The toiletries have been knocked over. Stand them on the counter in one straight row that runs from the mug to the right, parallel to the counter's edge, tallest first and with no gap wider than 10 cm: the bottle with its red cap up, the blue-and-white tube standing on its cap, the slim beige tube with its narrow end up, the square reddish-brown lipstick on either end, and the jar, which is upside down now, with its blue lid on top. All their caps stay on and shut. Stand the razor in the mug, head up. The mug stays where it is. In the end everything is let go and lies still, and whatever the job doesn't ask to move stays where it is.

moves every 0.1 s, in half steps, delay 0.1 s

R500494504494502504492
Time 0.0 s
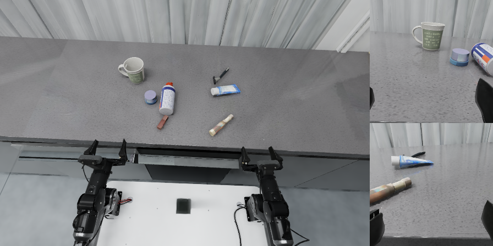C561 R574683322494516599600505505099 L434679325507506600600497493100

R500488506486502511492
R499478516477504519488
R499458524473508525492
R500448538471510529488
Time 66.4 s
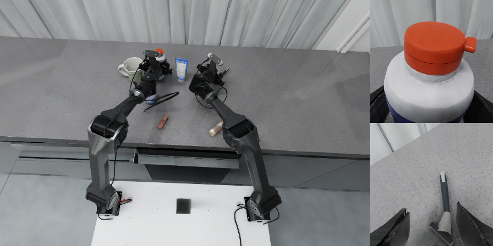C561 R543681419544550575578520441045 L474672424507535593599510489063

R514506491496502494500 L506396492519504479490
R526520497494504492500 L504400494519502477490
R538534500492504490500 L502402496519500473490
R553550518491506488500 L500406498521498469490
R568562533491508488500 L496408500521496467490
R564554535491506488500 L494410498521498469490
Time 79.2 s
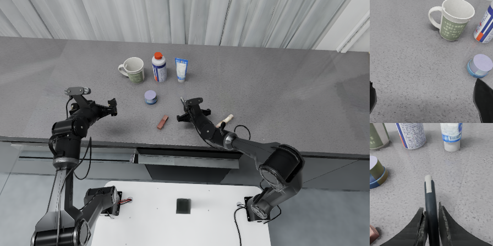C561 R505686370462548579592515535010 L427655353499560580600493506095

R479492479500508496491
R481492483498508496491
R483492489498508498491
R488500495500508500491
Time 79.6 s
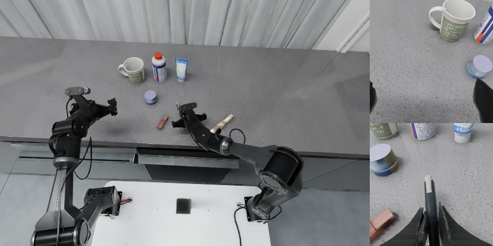C561 R501686364464551578593512535010 L427655353499560580599492507095

R492504498500508500491
R494508502500508500491
R494514502500508500491
R496516504498508500491
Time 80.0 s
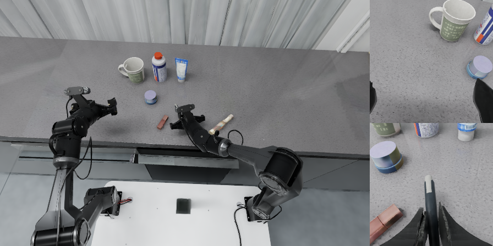C561 R499686362464551578593512535010 L427655353499560580599492507095

R498522506498508500491
R500528508500508498491
R500526506500506498491
R500520506500506498491
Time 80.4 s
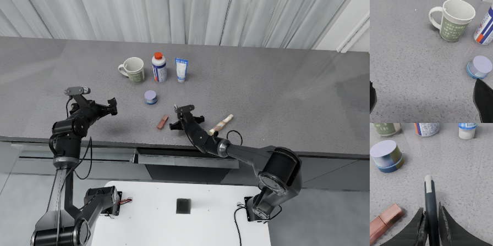C561 R499687362464551578593513535010 L427655353499560580599492507095

R500516508500506498491
R500514508500508498491
R500514508500508498491
R502514508500508498491
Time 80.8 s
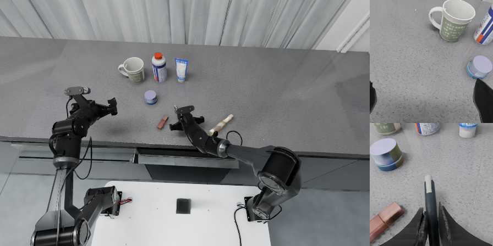C561 R499688362463551578593513535010 L427655353499560580599492507095

R502514508500508498491
R502514508500508498491
R502514508500508498491
R502514510500508498491
R502508508500506498491
R500502506
R498498506
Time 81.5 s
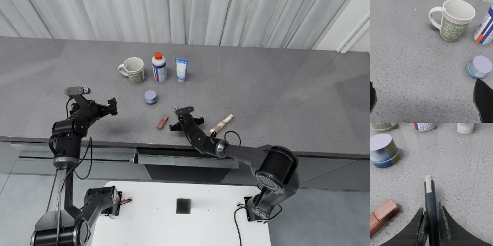C561 R499690362466552578593512534010 L427655353499560580599492507095

R498496506
R498496506
R498496506
R498496506
R498496506
R498496504
R498496502
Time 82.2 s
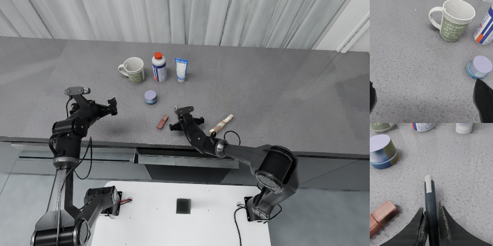C561 R499690363466552578594512532010 L427655353499560580599492507095

hold
hold
hold
hold
hold
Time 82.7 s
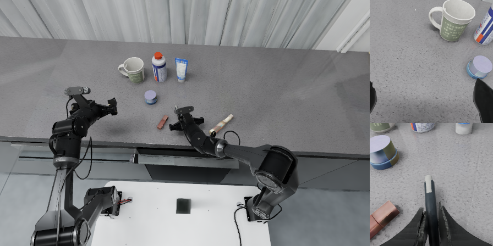C561 R499689363466552578594512532010 L427655353499560580599492507095

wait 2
R500508498
R498514498500500502491
R498520496
R500526494
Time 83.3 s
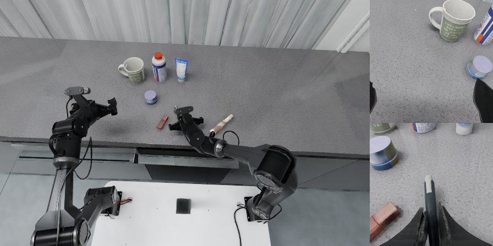C561 R498690363466552579594512532010 L427655353499560580599492507095

R502528494500498500491
R504526496
R506522498
R506520498
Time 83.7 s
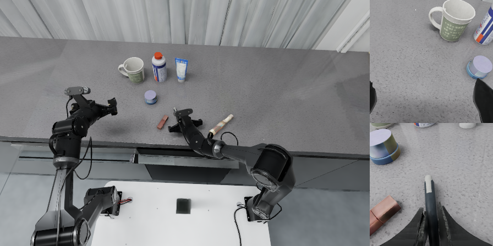C561 R497693362465551578593513533010 L427655353499560580599492507095

R508516498498500500491
R508512498
R508510498
R508512496
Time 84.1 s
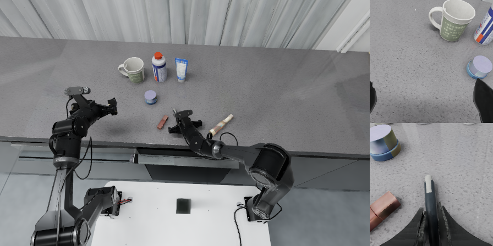C561 R497695362464552578593514534010 L427655353499560580599492507095

R508514496498500498491
R508512496
R508508498498500498540
R508506498500502498540
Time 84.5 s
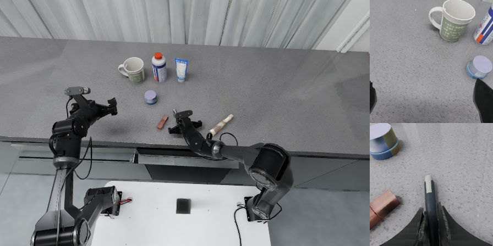C561 R497695362464552578593514534015 L427655353499560580599492507095

R508502500500502498532
R508498502502502498512
R508494504
R508488506504502500500
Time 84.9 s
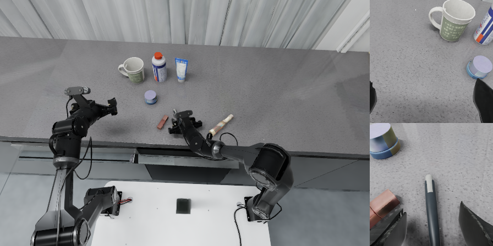C561 R497696362464552578593514534051 L427655353499560580599492507095

R515480483
R524468459
R542452464499502512500
R555444482495502524500
